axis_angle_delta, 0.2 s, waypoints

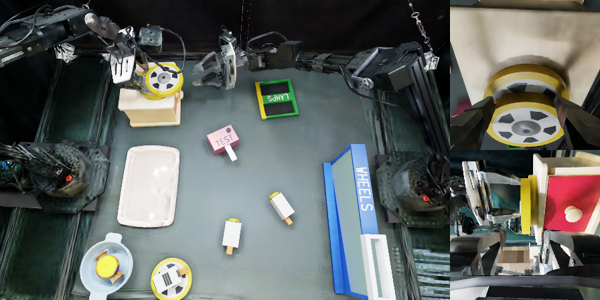R 257 130 136, -30 95 0, -1 -1 -100, 47. L 240 260 145, 3 -33 -94, 99 11 0, 61. Camera -201 28 784, 36 2 -93, 4 -100 -1

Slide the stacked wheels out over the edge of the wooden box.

right gripper: 4.7
left position: 0.1 -0.4 0.0; rotation: 0.84 -0.19 -0.50 0.3; gripper: 6.1
